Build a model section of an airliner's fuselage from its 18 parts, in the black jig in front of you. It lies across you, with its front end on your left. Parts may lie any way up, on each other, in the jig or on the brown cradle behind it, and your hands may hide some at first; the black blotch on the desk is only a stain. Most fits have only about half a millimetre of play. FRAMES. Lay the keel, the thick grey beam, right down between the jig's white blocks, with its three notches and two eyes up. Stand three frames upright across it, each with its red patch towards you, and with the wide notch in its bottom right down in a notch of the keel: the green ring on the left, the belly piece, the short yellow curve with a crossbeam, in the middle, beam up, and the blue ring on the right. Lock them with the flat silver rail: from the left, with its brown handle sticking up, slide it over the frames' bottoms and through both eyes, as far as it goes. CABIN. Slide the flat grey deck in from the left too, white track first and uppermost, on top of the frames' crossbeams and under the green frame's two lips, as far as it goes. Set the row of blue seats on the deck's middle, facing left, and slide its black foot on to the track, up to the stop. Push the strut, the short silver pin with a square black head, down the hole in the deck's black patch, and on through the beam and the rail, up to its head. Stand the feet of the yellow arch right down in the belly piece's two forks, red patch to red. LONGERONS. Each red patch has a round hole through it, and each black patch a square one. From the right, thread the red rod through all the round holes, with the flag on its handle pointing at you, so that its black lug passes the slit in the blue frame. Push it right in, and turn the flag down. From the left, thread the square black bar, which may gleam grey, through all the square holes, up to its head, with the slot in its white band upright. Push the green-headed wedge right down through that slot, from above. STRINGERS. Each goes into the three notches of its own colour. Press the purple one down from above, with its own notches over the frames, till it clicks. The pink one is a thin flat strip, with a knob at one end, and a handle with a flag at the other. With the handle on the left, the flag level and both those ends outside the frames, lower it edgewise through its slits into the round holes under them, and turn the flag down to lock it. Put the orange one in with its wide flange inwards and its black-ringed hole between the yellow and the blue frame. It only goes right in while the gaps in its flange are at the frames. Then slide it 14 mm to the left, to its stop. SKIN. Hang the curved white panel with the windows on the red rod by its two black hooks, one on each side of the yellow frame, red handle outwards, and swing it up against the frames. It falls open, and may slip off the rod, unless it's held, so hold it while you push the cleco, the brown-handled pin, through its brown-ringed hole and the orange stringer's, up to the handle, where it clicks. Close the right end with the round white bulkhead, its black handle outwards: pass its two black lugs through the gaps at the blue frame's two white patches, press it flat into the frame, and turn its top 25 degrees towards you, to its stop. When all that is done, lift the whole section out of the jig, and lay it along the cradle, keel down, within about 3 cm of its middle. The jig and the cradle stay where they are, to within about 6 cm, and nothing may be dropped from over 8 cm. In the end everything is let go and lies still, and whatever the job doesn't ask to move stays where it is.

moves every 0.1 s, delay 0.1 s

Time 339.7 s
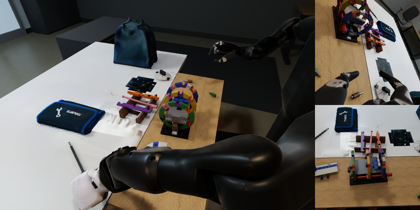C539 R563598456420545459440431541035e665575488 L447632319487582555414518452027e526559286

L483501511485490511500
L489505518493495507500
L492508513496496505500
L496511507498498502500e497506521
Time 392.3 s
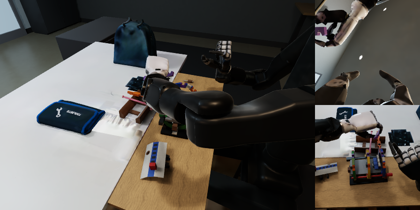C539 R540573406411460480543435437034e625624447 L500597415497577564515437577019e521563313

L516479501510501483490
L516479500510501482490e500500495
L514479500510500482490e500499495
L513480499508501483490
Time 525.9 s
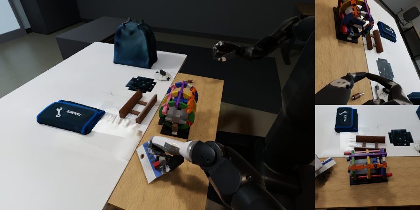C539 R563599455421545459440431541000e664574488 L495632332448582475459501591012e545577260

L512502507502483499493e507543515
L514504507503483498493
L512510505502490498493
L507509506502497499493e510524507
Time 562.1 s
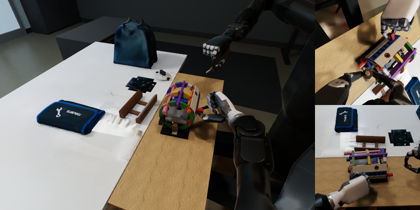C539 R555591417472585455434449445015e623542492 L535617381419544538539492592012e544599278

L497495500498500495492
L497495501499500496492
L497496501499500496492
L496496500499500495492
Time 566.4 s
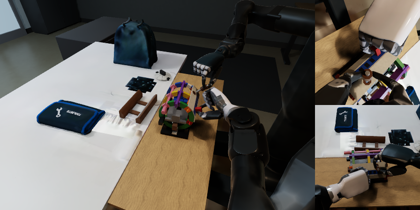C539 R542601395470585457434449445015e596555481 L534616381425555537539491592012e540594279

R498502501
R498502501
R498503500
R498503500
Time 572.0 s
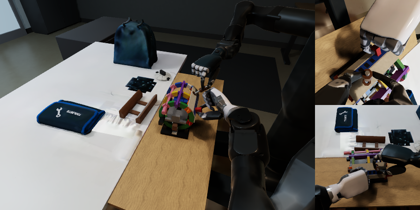C539 R541602395472584454437447443015e597556481 L533616381425555537539491592012e540594279

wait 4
R500501501
R500503501502499500490
R501503501
R501501500502498499490
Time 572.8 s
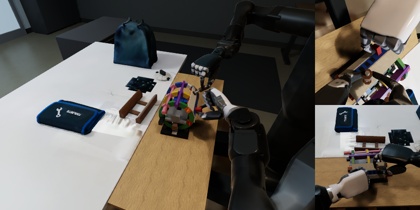C539 R541602395472584455437448443015e597556481 L533616381425555537539491592012e540594279

R501501501
R500500501502498500490
R500501502
R500501501502499499490
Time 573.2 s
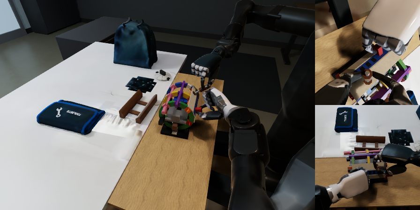C539 R541602395473586456438450440015e596554481 L533616381425555537539491592012e540594279

R499503501
R498503500
R498504500
R498504500
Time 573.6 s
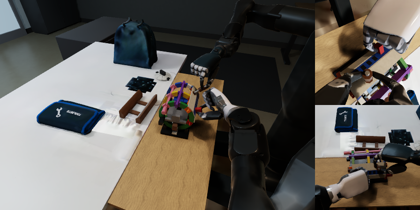C539 R541602396474587457437451439015e596554481 L533616381425555537539491592012e540594279

R498505500
R497505501
R497506501
R496506502
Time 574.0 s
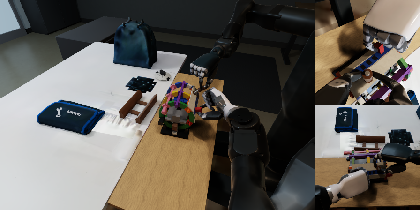C539 R540603396474587457438451439015e596554481 L533616381425555537539491592012e540594279

R496506502
R496507503
R496507503
R496507502
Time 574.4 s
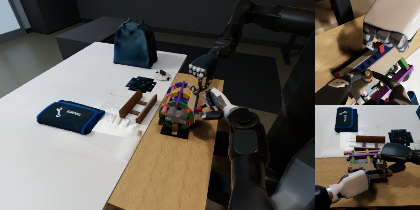C539 R539604396474587457438451439015e595554480 L533616381425555537539491592012e540594279

R498505501
R498504502
R499504502
R499504502
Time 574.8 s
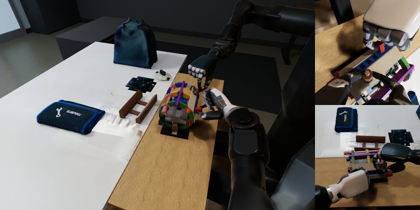C539 R539604396474587457438451439015e595555480 L533616381425555537539491592012e540594279

R499504502
R499503502
R500503501
hold
hold
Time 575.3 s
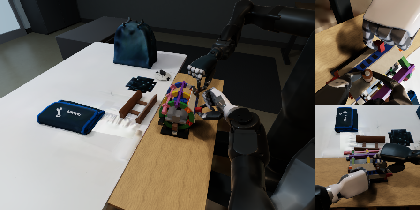C539 R538605396474586457438451439015e595555480 L533616381425555537539491592012e540594279

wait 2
R499501501
R499502501
R498503502
R498503503
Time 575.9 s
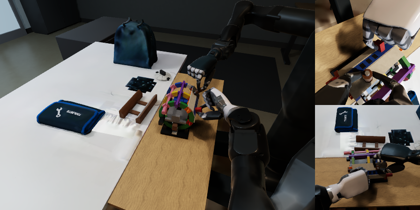C539 R538605397474586457438451439015e595555480 L533616381425555537539492592012e540594279

R498504504
R498505505
R498506506
R498507507
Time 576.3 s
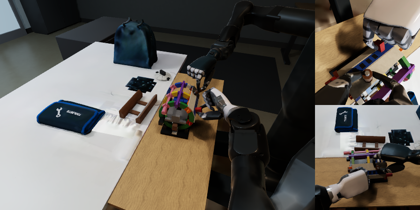C539 R538605397474586456439450439015e595556480 L533616381425555537539492592012e540594279

R497508507
R497509508
R496510509502502499490
R496511510502503499490
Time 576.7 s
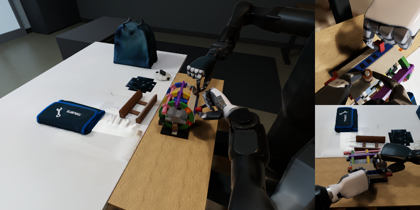C539 R538605397474585454440449438015e595556480 L533616381425555537539492592012e540594279

R495512511502503499490
R495513512503503499490
R494514513503503498490
R494515514503504498490
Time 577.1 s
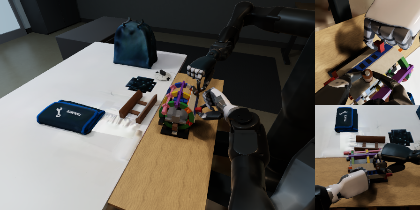C539 R538605397474584453441448438015e596557480 L533616381425555537539492592012e540594279

R494513512503504498490
R493511510504504499490
R494510508504504498490
R494509508504504498490
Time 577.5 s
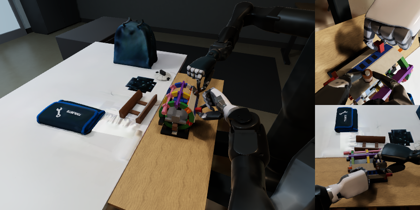C539 R538605397474584453441447438015e596557480 L533616381425555537539492592012e540594279

R494508508504504499490
R494507507504504499490
R494506506504504499490
R494505506503504499490
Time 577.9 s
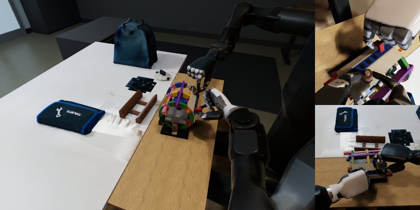C539 R538605397474585454441448438015e595557480 L533616381425555537539492592012e540594279

R494504505503504499490e500504500
R494503504503503499490
R495504504501503499490
R495504504
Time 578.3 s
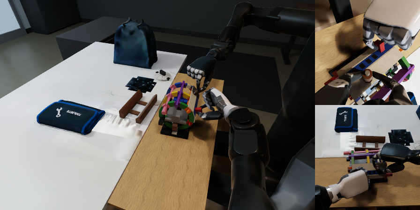C539 R538605396474586455440450438015e595557480 L533616381425555536539492592012e540594279

R495504504
R495504504
R495504504
R495504504
R495504504
R495504504
R498502502501501500490
R500501500500500500490
R500504503
R499506505
R498507506
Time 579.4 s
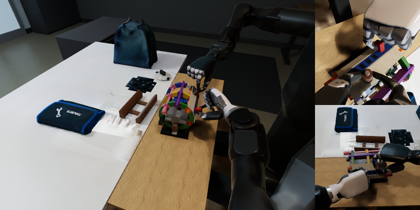C539 R538605396474585455440449438015e596558480 L533616381425555536539492592012e540594279

R498508506
R497509507
R497510509502502499490
R496511510502503499490
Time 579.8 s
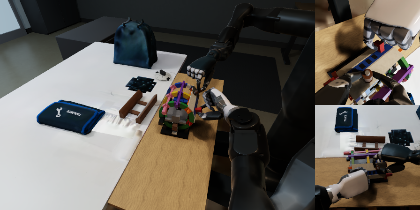C539 R538605397474584453441447438015e596558480 L533616381425555536539492592012e540594279

R495513511502503498490
R495514512502503498490
R494515513503503498490
R494516514504504498490
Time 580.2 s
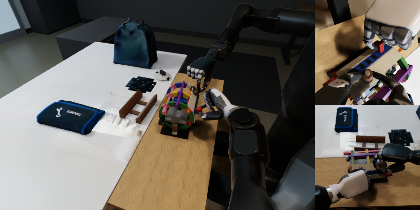C539 R538605397474584451442446439015e596559480 L533616381425555536539492592012e540594279

R493517515504504498490
R493518516504504498490
R492519517504504498490
R491520518505505498490
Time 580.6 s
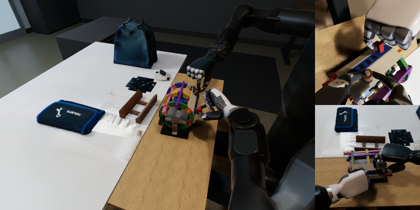C539 R538605397475583450443445438015e596559481 L534616381425555536539492592012e540594279

R491522519505505498490
R491519517506506498490
R491517515506506498490
R492516514506506497490
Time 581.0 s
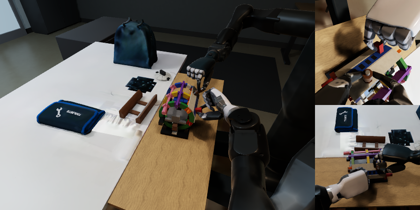C539 R538605397474582449444444439015e597559481 L534616381425555536539492592012e540594279

R492515513506506497490
R492514512506506497490
R493513511506505498490
R493512510505505498490
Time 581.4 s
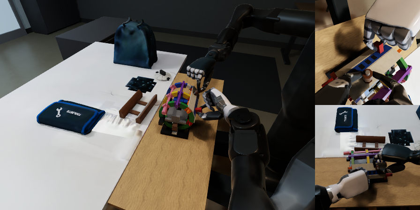C539 R538605396474583450443446438015e596559480 L533616381425555536539492592012e540594279

R493511509505505498490
R494510508505504498490
R494509507504504498490e500504500
R495508506504504498490e500505500
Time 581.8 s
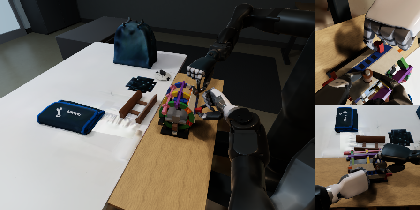C539 R538605396474584452442447438015e596559480 L533616380425555536539492592012e540594279

R495507505503504498490
R496506504502503499490
R496505503502503499490
R496505503502503499490
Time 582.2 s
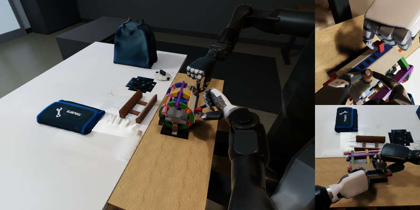C539 R538605396474585453441448438015e596559480 L533616380425555536539492592012e540594279

R496505503502503499490
R496505503
R497505503
R497505504
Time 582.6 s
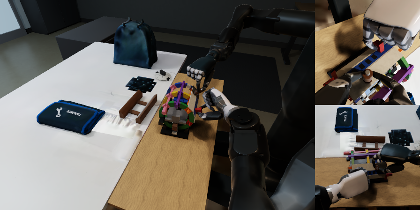C539 R538606396474585454441448438015e596560480 L533616380425555536539492592012e540594279

R496505504
R497505504
R497505503
R498503502501501500490
R500501501500500500490
R500504502
R499506504
R499507506
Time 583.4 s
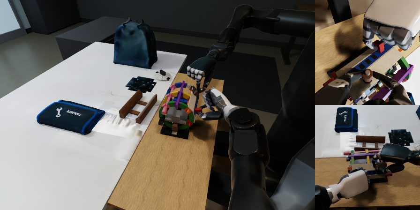C539 R538606396473584454441448438015e596560480 L533616380425555536539492592012e540594279

R498508507
R497509507
R497510508502502499490
R496512509502503498490
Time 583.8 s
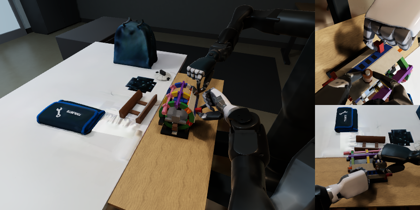C539 R538606396473584452442446438015e597560481 L533616380425555536539492592012e540594279

R495513510502503498490
R495514512503503498490
R494515513503503498490
R494516514503503498490
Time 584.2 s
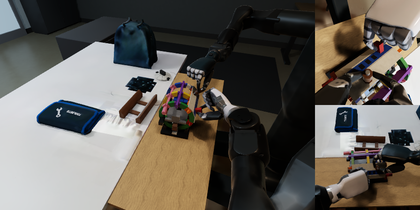C539 R538606396474583450443445439015e597561481 L533616380425555536539492592012e540594279

R493517515504504498490
R493519516504504498490
R492520517505504498490
R492521518505505498490
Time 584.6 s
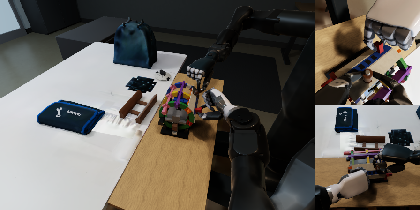C539 R538606397474582449445444439015e597561481 L533616380425555536539492592012e540594279

R491522519505505498490
R491523520506506497490
R490524521506506497490
R490522519506506497490
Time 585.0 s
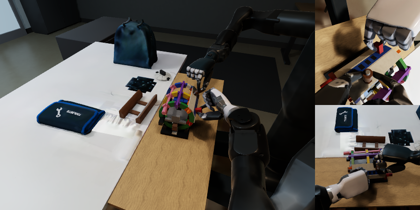C539 R538606397474581447446443439015e597562481 L533616380425555536539492592012e540594279

R490519516507506497490
R491518516507507497490
R491518515507507497490
R492517514507506498490
